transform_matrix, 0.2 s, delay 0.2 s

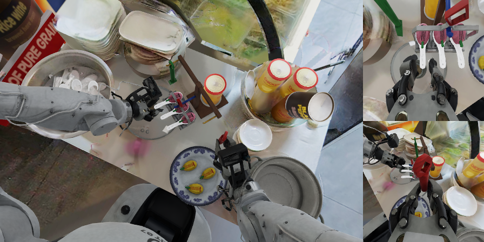R 406 -28 227, 62 72 -30, 76 -65 0, 16. L 436 229 97, 61 -35 -71, -50 -87 -1, 27. Camera 240 13 891, 23 13 -96, 49 -87 0
right matrix: 0.193 0.757 0.625 0.406 0.224 -0.654 0.723 -0.028 0.955 0.000 -0.296 0.227; gripper: 0.016
left matrix: 0.615 -0.501 0.609 0.436 -0.361 -0.865 -0.348 0.229 0.701 -0.006 -0.713 0.097; gripper: 0.027

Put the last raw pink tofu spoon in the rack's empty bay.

right matrix: 0.201 0.733 0.650 0.405 0.212 -0.680 0.702 -0.018 0.956 -0.003 -0.292 0.226; gripper: 0.000
left matrix: 0.615 -0.502 0.608 0.429 -0.361 -0.865 -0.348 0.232 0.701 -0.006 -0.713 0.102; gripper: 0.030
